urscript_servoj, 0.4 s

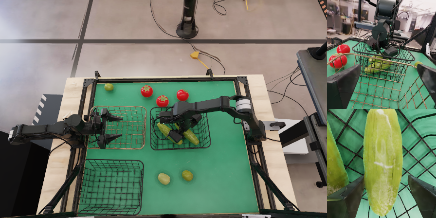R joints -6 123 92 -73 -2 42, 29 -111 35, -5 -22 -97, 68 -72 13, 59. L joints 3 5 0 0 0 -9, 13 216 164, 5 -100 -7, -98 -6 17, 80. Camera -309 12 1033, 43 0 -90, -2 -100 -1
servoj([-0.1038, 2.1543, 1.6128, -1.2703, -0.0270, 0.7351]) # right
rq_move(65) # right
servoj([0.0483, 0.0940, 0.0030, -0.0036, -0.0002, -0.1607]) # left
rq_move(0) # left

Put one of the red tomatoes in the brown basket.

servoj([-0.0912, 2.0877, 1.7356, -1.4393, -0.0140, 0.7434]) # right
rq_move(61) # right
